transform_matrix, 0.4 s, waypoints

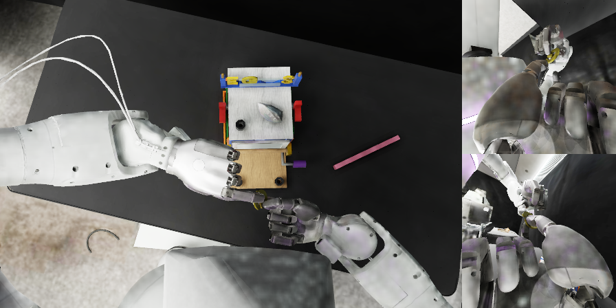R 277 -7 260, -1 72 70, 24 -67 70, 2, tips -38 -89 191, -38 -95 190, -24 -78 96, -5 -82 91, 16 -87 80. L 281 26 302, -8 -69 -72, 21 -72 66, 23, tips -44 79 195, -43 110 196, -25 77 99, -5 79 94, 14 83 85. Camera 245 48 1012, 15 4 -99, 24 -97 0
right matrix: -0.970 0.241 -0.010 0.277 -0.176 -0.675 0.717 -0.007 0.166 0.697 0.697 0.260; gripper: 0.002; thumb: -0.038 -0.089 0.191; index: -0.038 -0.095 0.190; middle: -0.024 -0.078 0.096; ring: -0.005 -0.082 0.091; little: 0.016 -0.087 0.080
left matrix: 0.975 0.206 -0.080 0.281 0.095 -0.718 -0.689 0.026 -0.199 0.665 -0.720 0.302; gripper: 0.023; thumb: -0.044 0.079 0.195; index: -0.043 0.110 0.196; middle: -0.025 0.077 0.099; ring: -0.005 0.079 0.094; little: 0.014 0.083 0.085

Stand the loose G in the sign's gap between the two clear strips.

right matrix: -0.970 0.241 -0.012 0.277 -0.176 -0.674 0.717 -0.007 0.165 0.698 0.697 0.260; gripper: 0.000; thumb: -0.039 -0.088 0.191; index: -0.038 -0.096 0.191
left matrix: 0.974 0.210 -0.081 0.278 0.096 -0.715 -0.692 0.003 -0.204 0.666 -0.717 0.276; gripper: 0.021
